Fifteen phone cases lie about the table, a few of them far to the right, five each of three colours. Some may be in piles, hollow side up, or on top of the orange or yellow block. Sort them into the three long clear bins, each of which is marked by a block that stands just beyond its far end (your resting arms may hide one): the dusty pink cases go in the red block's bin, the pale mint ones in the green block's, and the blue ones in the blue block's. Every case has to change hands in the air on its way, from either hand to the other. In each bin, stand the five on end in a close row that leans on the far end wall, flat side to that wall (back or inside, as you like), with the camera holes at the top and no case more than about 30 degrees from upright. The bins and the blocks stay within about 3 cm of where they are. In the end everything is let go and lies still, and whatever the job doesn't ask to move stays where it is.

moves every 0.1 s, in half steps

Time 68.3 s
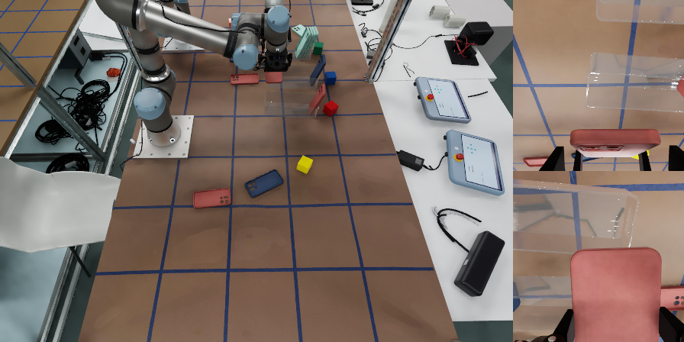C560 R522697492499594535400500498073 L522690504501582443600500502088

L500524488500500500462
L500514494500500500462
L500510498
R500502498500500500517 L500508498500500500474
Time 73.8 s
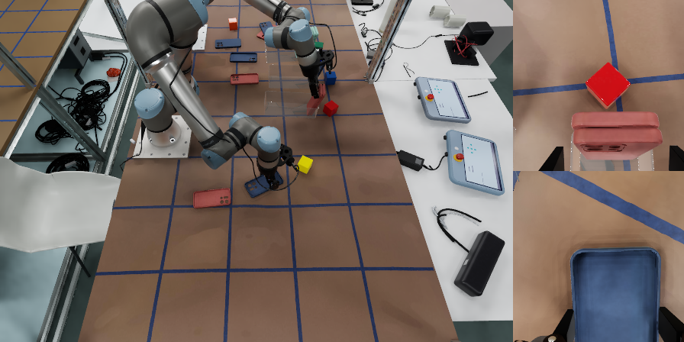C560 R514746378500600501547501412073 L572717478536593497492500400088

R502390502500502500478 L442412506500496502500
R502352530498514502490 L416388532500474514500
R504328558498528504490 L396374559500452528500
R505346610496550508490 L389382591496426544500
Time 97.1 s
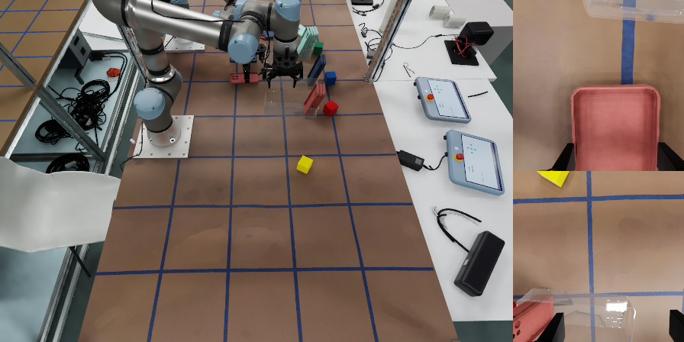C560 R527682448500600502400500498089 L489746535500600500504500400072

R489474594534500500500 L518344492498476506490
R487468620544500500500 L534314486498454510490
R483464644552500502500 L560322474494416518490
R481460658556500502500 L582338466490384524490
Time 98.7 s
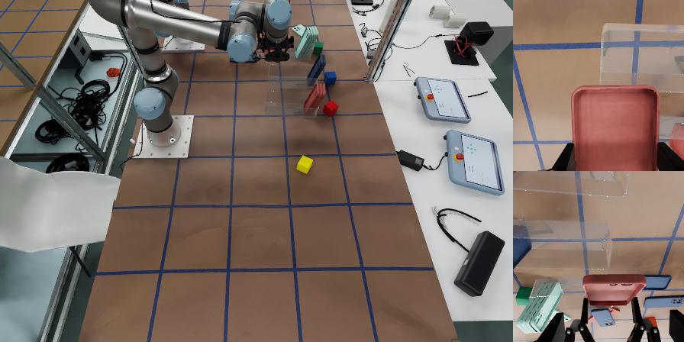C560 R521678500499582557400501498089 L521698520500594466600500501072

R500504504 L504496500
hold
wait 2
R500512506
R500522512
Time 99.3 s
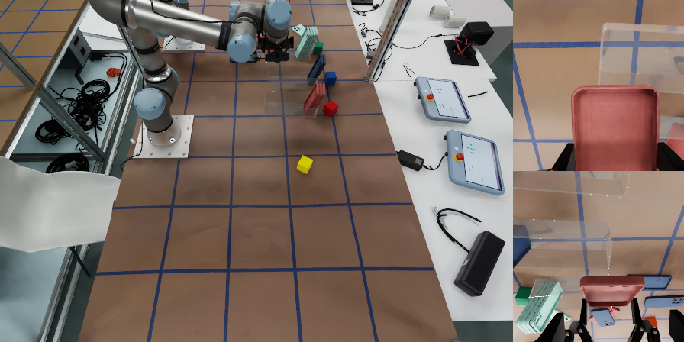C560 R521678500499582558400501498089 L521698520500594466600500502072

R498546528
R498566542
R498576548
R498578548
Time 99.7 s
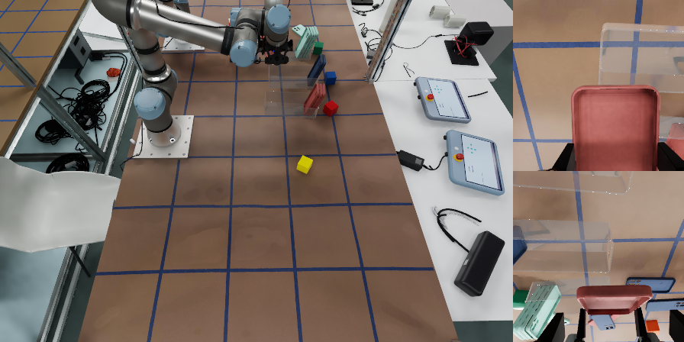C560 R521685504499582558400500498089 L521697520500594466600500502072

R498564540
R498550532500500502500
R498532520500500502462
R498520512500500502462
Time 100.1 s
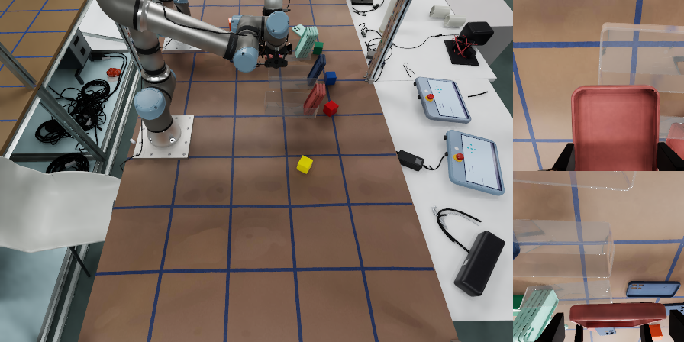C560 R521691508499582558400500498089 L521697520501594466600500502072

R498510506500500502462
R500506502
R500502502500500500476 L500500500500500500516
R500504502500500500478 L500500498500500500516
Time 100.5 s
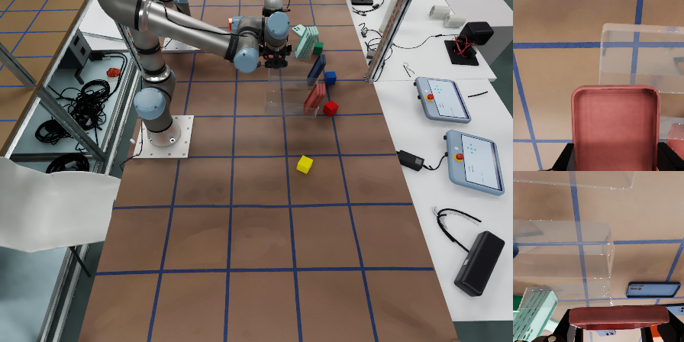C560 R521692509499582558400500498073 L521697521500594466600500502072

R502504486500500500478 L500488502500500500516
R506506472500500500478 L500476508500500500516
R522508434490486500490 L494446530502494500514
R535512402480472498490 L488422552504486500500
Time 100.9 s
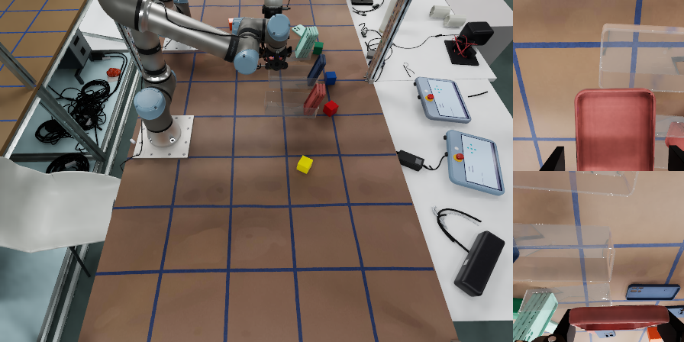C560 R521693507498582557400500498073 L521696521500594466600500502087

R553512394460442492490 L466452586510458500500
R565512398444414486490 L447492614516430502500
R574510412434394476490 L427542634520406506500
R580508426428380468490 L417578644524392508500
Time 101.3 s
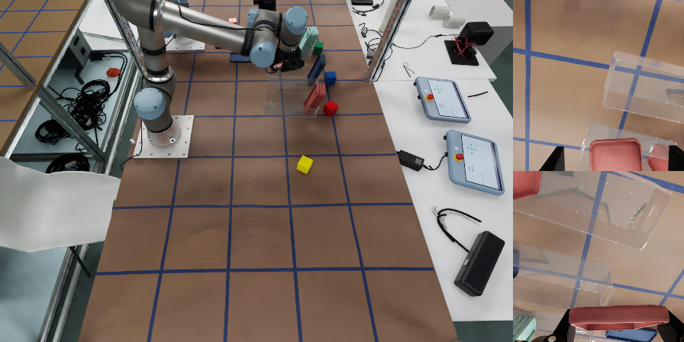C560 R529695494489592536406502466073 L516692534507596473596500527088

R584506436428374456490 L411600648524384512500
R588504442432370448490 L407610651524380514500
R590502446440370438490 L405616651522380518500
R592500449448372432490 L403618651520378520500
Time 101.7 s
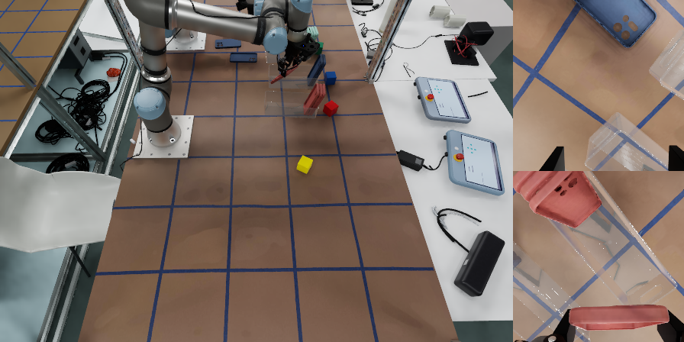C560 R539696486498600505437503422073 L505704551511599487572501569088

R582500456460384434490 L403618649516380522500
R572498462470396436490 L405616645514382522500
R554496470480420450490 L413604628510396522500
R540496478486440460490 L423592614508408520500
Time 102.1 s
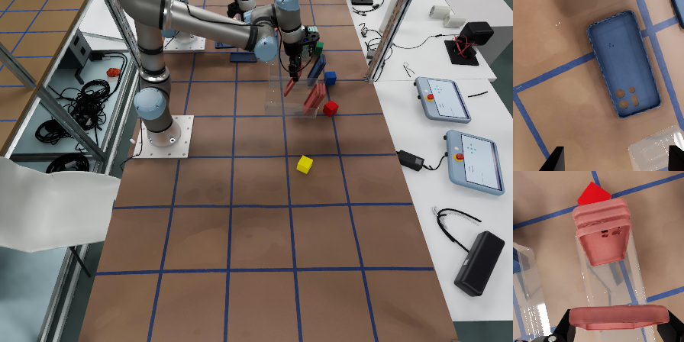C560 R548697482524597496477502403073 L494718569506600497532501595088

R526496482492462474490 L440570588506428516500
R514496490494478484490 L454554566504446512500
R508496494498488492490 L470534542502466508500
R504498496498494496490 L482522524502480504500
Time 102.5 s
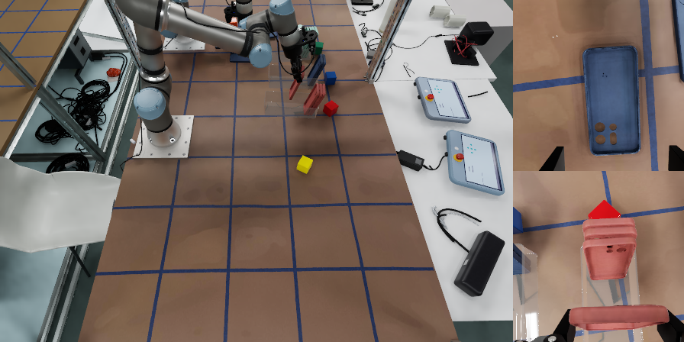C560 R551697480533594497490500401073 L488725577500600500507500600088

R502498498 L490512514500490502500
L494506508
L496504504
L498502502
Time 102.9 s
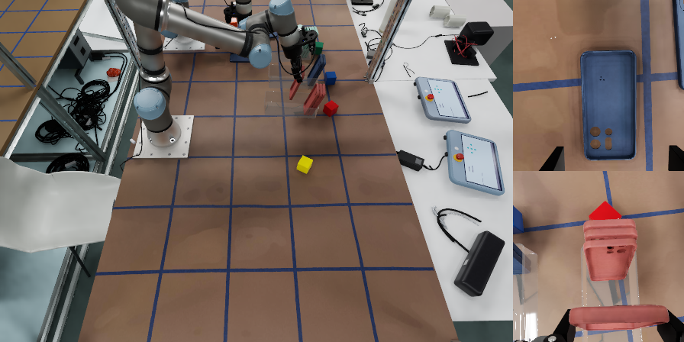C560 R551697480533594497491500400073 L487726579500600500504500600088

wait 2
R510508498 L492512502
R518520496 L484522502
R542548494 L468550502
R566574492 L454576500
R576590490500502498490 L450594500
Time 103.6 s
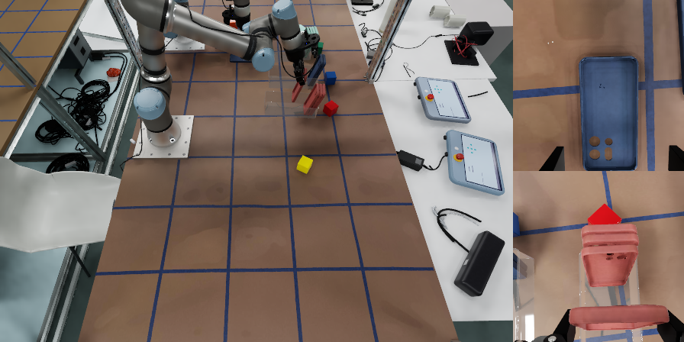C560 R555701479534594497491500400073 L485731579500600500504500600088

R582600490 L452604500
R570596492 L462598500
R560588494 L472590500
R542570496 L482570500
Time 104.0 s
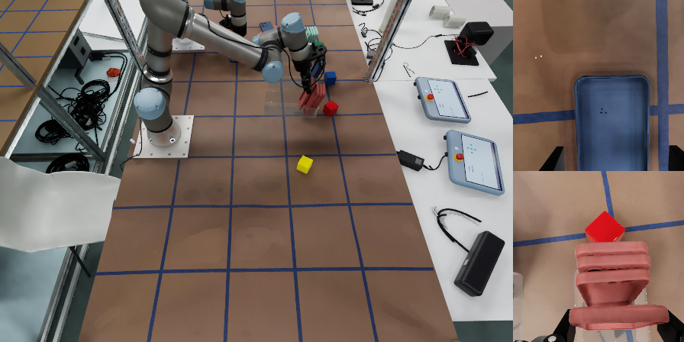C560 R563712478534594496490500400073 L480742579500600500504500600088

R530556498 L490554500
R518536498 L494536500500498502462
R510522500 L496522500500498502462
R506512500502500500517 L496512500500498502462
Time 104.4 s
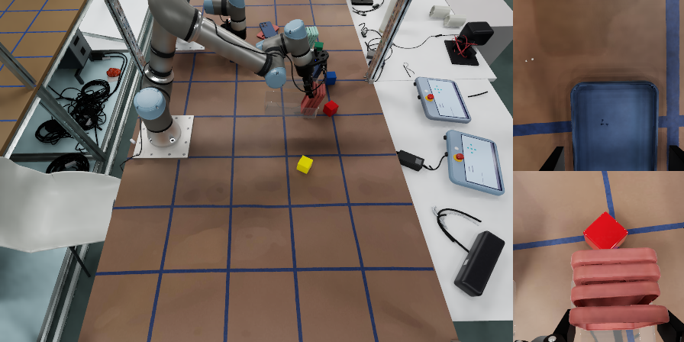C560 R566717478534594496490500401073 L479747579500600500504500600082

R504506500502500500517 L496508500
R496494500502500500516 L496492500500500500474
R490482500500500500517 L496478500500500500478
R470452502500500500513 L498438500500500500478
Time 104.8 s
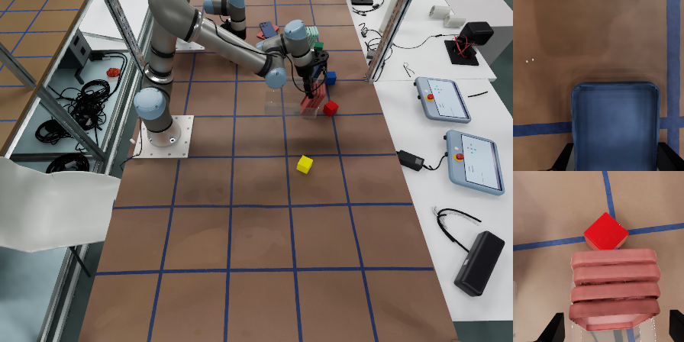C560 R566717478535594497490500400089 L479746579500600500503500600073

R452422504 L498400500500500500478
R426394518502520514500 L516358486500516496490
R406376535504538526500 L530328474500532494490
R396378555512564542500 L560332448498564486490
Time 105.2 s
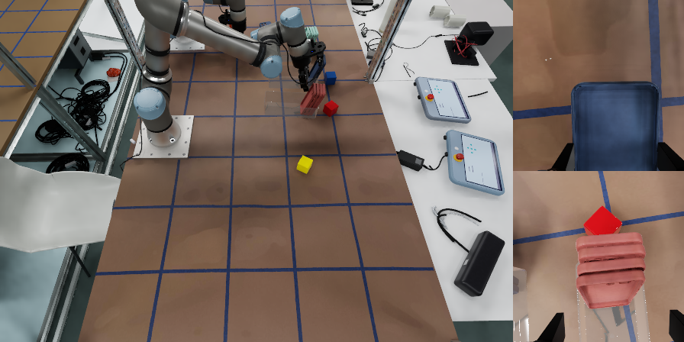C560 R560708479532595496486500401089 L480734578501600500506500600073

R394384571516582552500 L584346426496590480490
R394394583526596558500 L603370407492612476490
R395402591532604562500 L617390393488626474490
R397408597540608560500 L625406387484634474490
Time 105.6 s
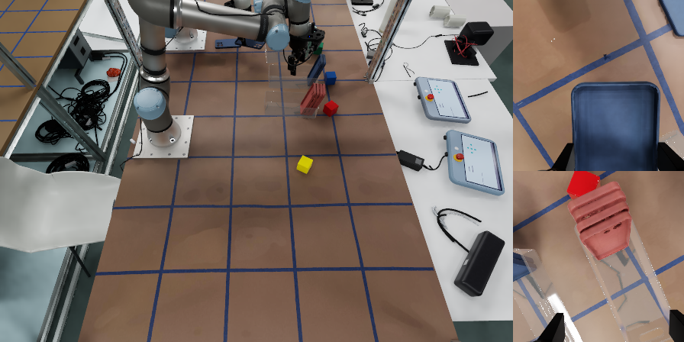C560 R546693489506600499448502414089 L493715567509599494549501587073

R399410601546610558500 L629416383480638476490
R401416605554610554500 L629420381476636478490
R403418607558610548500 L629424383474636482490
R407426609562608540500 L615432395474622486490
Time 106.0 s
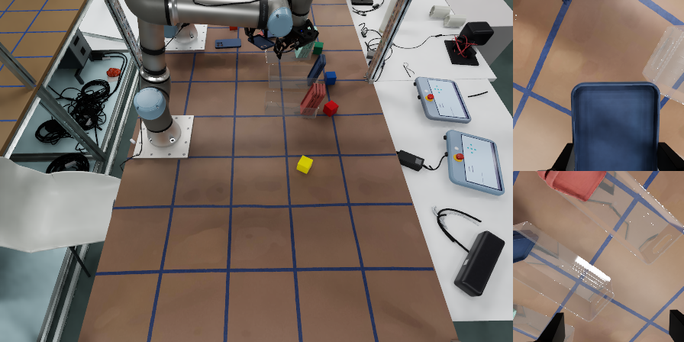C560 R534683502489597522415502447089 L508705553510597479589501546073

R411434610564606532500 L603442407476608490490
R423456606560594524500 L580456430482582494490
R435472600554580516500 L560468448486562496490
R452492580540558510500 L538480468492540498490
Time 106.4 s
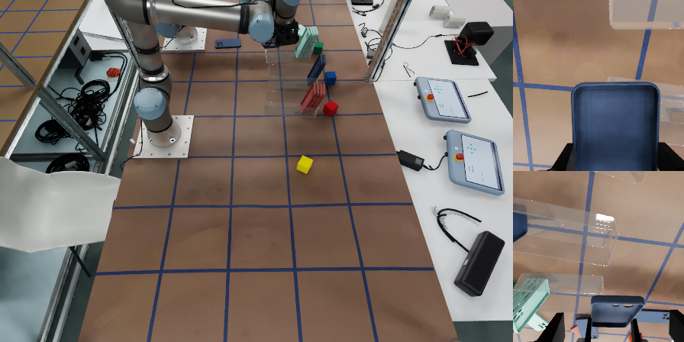C560 R524677514494587549401501485089 L519698543503595468600500510073

R468506562526538506500 L522490480494524500490
R480510540516522504500 L510496490498512500490
R490508524508512502500 L504500496498506500490
R494506514504506502500
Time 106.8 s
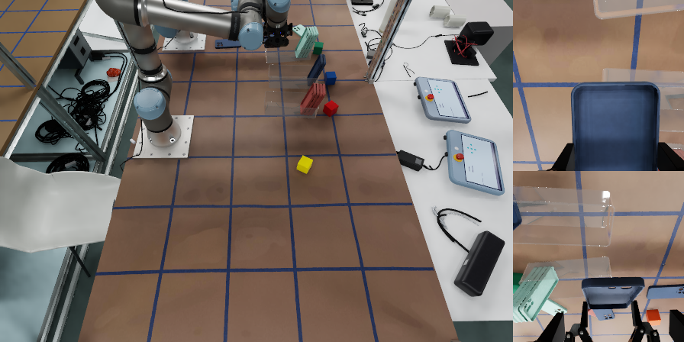C560 R521677520499582557400500497089 L520697542501594466600500502073

R496504508
R498502504
hold
hold
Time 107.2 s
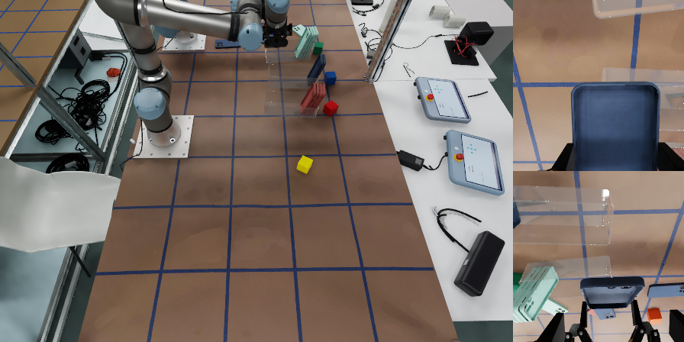C560 R521678521499582557400500498089 L521697542501594466600500502073

hold
R500510508
R498520514
R498544530
R498566542
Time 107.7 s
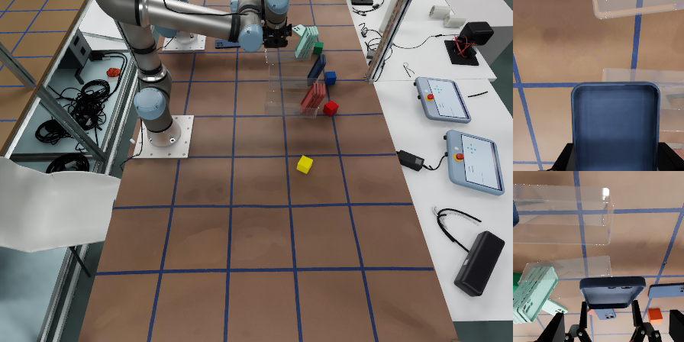C560 R521680522499582557400500498089 L520698542501594466600500502073

R498574548
R498578550
R498564540
R498552532
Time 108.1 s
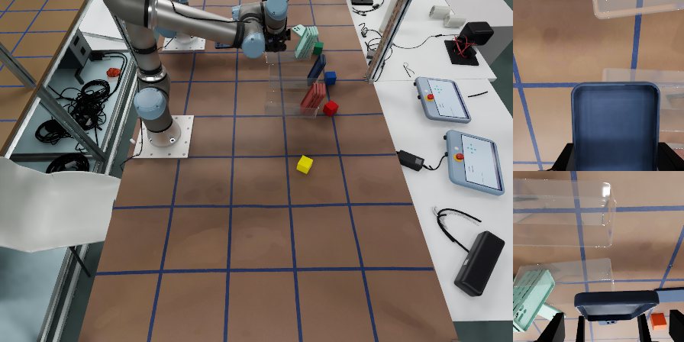C560 R521688528499582557400500498089 L520698542501594466600500502073

R500534520500500500462
R500522512500500500462
R500512506500500500462
R500508504
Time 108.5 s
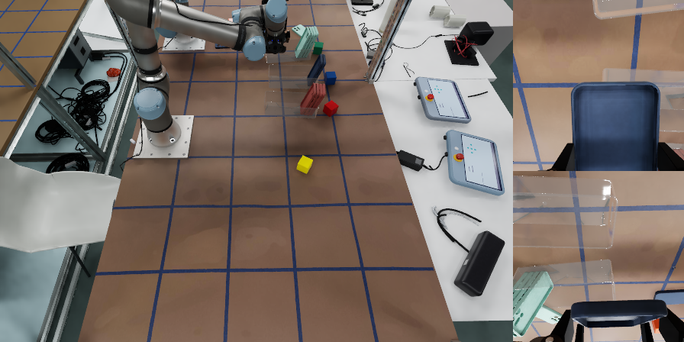C560 R521691530499582557400500498074 L521698542501594466600500502073

R500504502500500500475 L500498500500500500516
R500504502500500500478 L500498498500500500516
R504506486500500500478 L500484502500500500516
R506506472500500500478 L500470508500500500516
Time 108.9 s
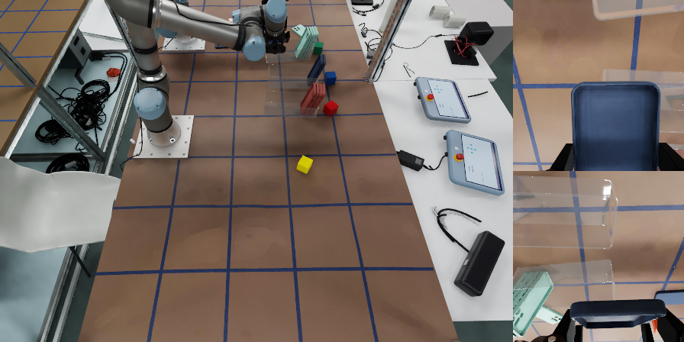C560 R521691529499582557400500498073 L521697542501594466600500502081

R528510444490484498490 L488440532502508500513
R546514420478466498490 L476414556504516500500
R570512436460436492490 L438444590508540500500
R588514460444410486490 L407482619514560498500
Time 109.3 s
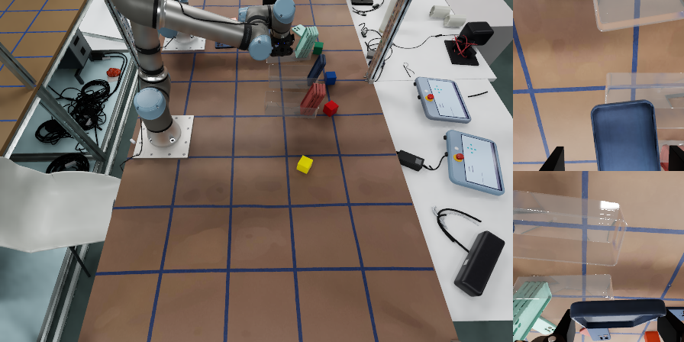C560 R526693522494586550401501486073 L518690548498595468600500495088

R598512487432390476490 L377528635518580496500
R604510509428376466490 L359562645520590496500
R608508523430370454490 L349582649520598492500
R612506531434368446490 L345592651520600492500
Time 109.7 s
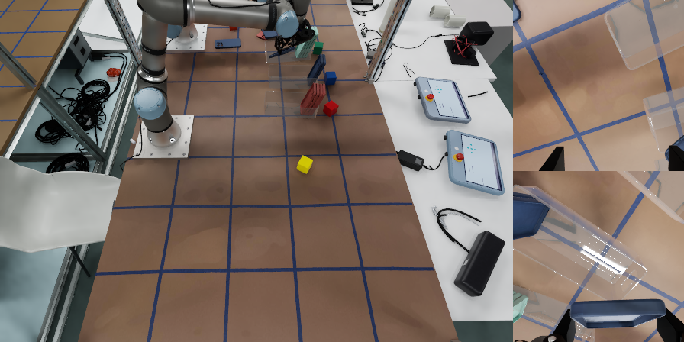C560 R538694522490598518420503440073 L502696565491597478592499461088

R614506535442370438490 L345596651520602488500
R614504539450370430490 L345598651518602488500
R606502537462384432490 L345600649516602484500
R594502535472394436490 L345600649516602484500
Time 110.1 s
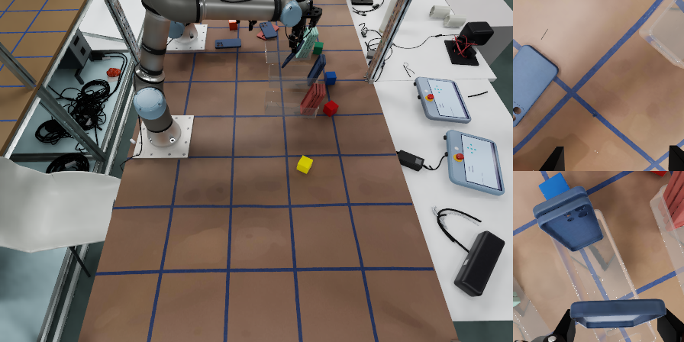C560 R551695526514599498463503407073 L483707583489599490567499426088

R572502528480418450490 L347600647514600482500
R554502520488438462490 L349598645512600480500
R534502512492462474490 L365590631510590482500
R520500508496478484490 L379582617506582482500
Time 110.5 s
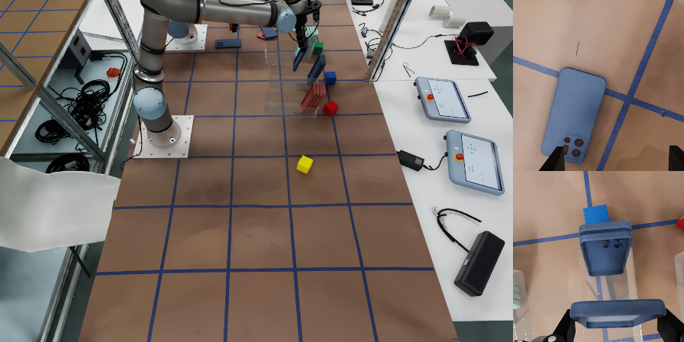C560 R559696529532595498491501400073 L465719601495600498532499405088

R510500504498488492490 L406564589504562486500
R504498502498494496490 L430550566504548490500
L454532540502530494500
L474520524502518496500
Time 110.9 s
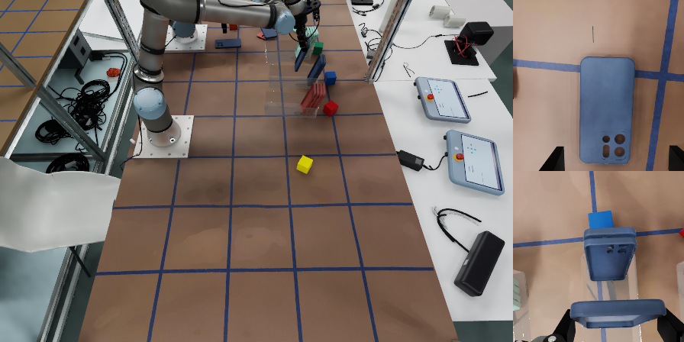C560 R560696529534594498495500400073 L456725610500600500511500401088

L486510512500510498500
L494506506
L496502502
hold
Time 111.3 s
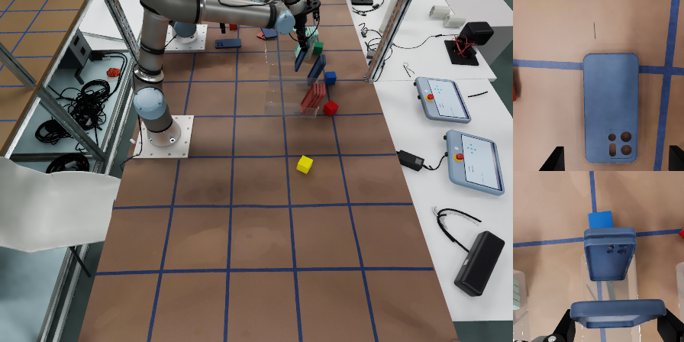C560 R560695529534594498495500400073 L455726611500600500508500400088

hold
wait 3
R510510500 L506512500
R518522498 L514522500
R542550496 L530550502
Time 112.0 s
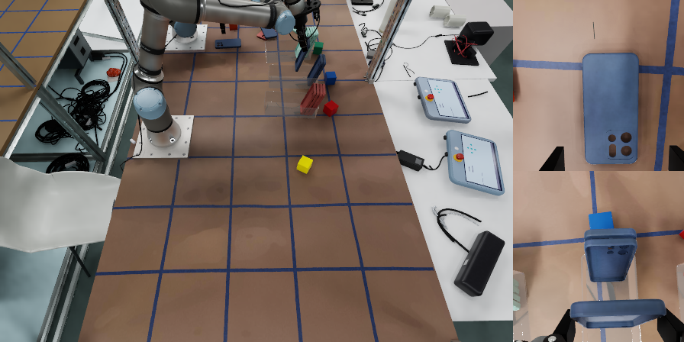C560 R560696529534594498495500400073 L455727611500600500507500400088

R564576494500500498490 L542574502
R574592494 L544592502
R580600492 L542604500
R568596494 L530598500
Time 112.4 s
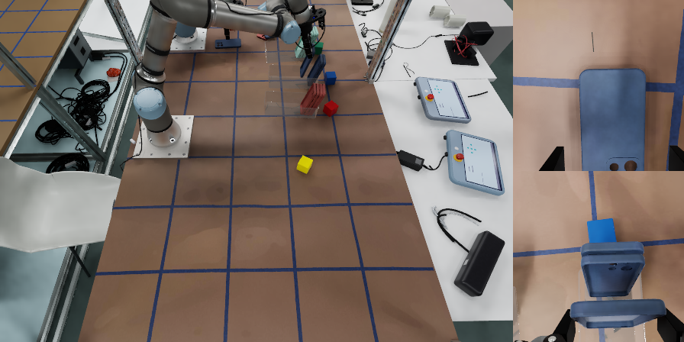C560 R568706528535594498495500400073 L460737611500600500507500400088

R558590494 L520590500
R540572496 L512570500
R528556496 L506552500
R518538498 L504532498502500500462
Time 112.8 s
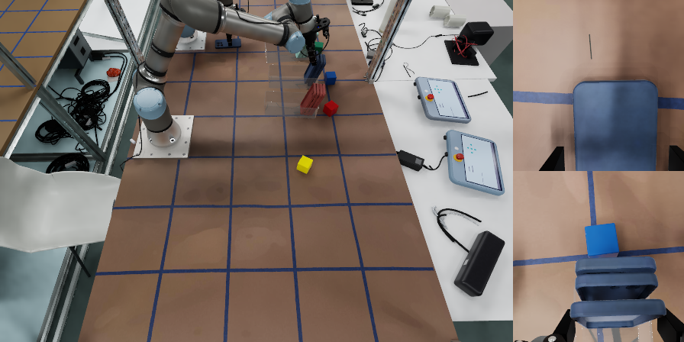C560 R574714528535593498495500400073 L462746611500600500507500400088

R510524498 L502518498502500500462
R506514498500500500516 L502510500502500500462
R504508498500500500516 L500504500
R494492500500500500516 L500490500500500500474
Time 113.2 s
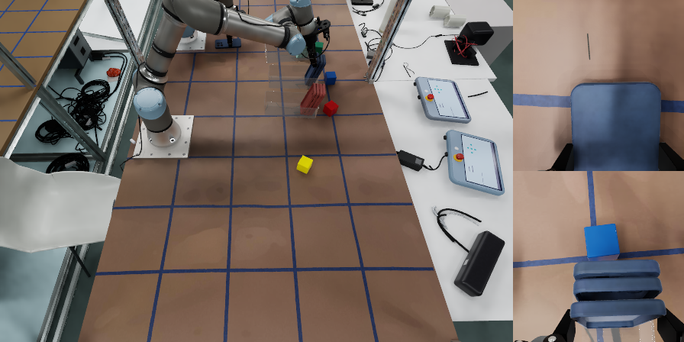C560 R575716528536593498495500400074 L462748611500600500507500400073

R486480500500500500516 L500478500500500500477
R460442500500504502513 L500440500500500500477
R438408500500506504500 L504404502500500500477
R406384495502532520500 L516364488500492502490
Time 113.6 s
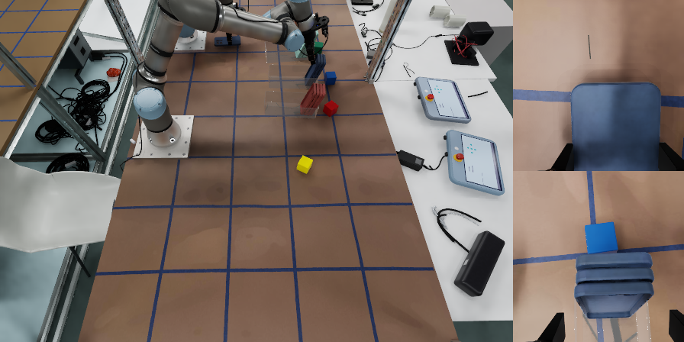C560 R571710528535594498494500400089 L462742611500600500507500400073

R384370487506554534500 L526334474500482504490
R370376481514582552500 L554338440498460508490
R364384477520602562500 L578352412498440512490
R362394475532614568500 L601380383496422516490
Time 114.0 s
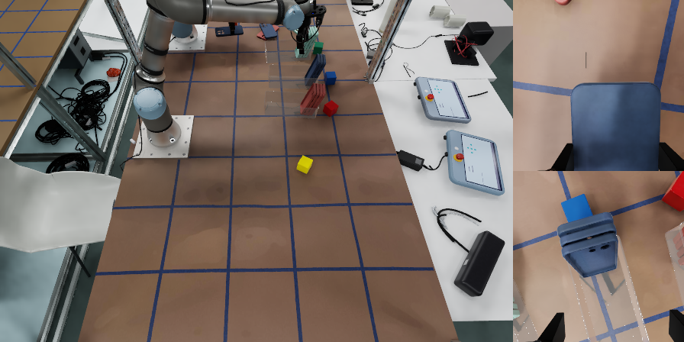C560 R558697527520598495471501404089 L466726607498600499517500402073

R364402473540620570500 L617404363492410520490
R366406477550624566500 L627422353490402520490
R368410481558626560500 L633434345488398520490
R372416487566626552500 L637440343486396520490
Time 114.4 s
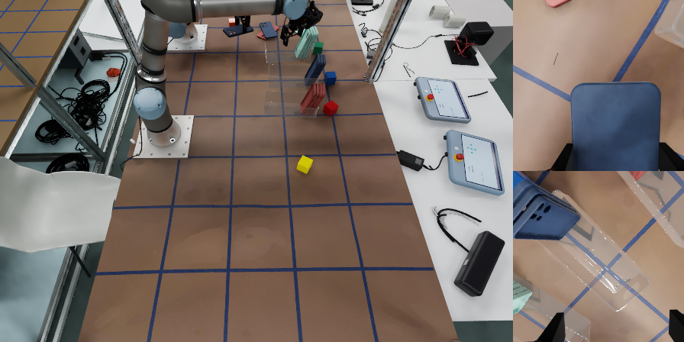C560 R540684523491599515423503436089 L483713589491599492557499418073

R372424491572624544500 L639442341484396518490
R386444501568614534500 L639444341482396516490
R400460509564602524500 L639444341480396514490
R426486516548576516500 L637444345480398512490
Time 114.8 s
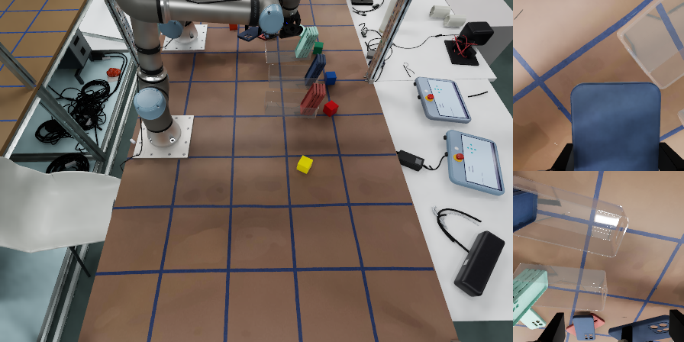C560 R528677523491590543403502475089 L497707572489598482584499445073

R448504520536554508500 L635446349478402510490
R468510516522532504500 L621452365480412508490
R482510512512518502500 L607456379482422506490
R490508506506508502500 L583466408486440504490
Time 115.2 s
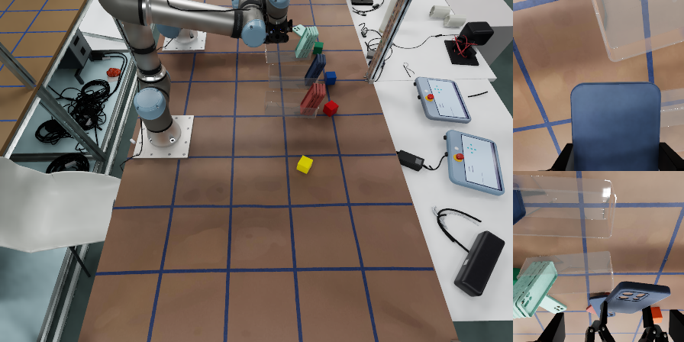C560 R522677525499582557400501497089 L514700553496595470599500486073

R496506504 L564474430490456502490
R498504502 L542484454492472500490
L526492472496484500490
L514496484498490500490
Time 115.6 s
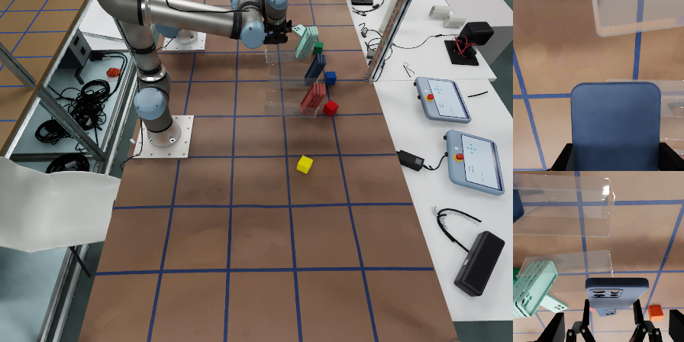C560 R521678526499582557400500498089 L520698547500594466600500500073

L508498492
L506500496
L504500496
L504500498
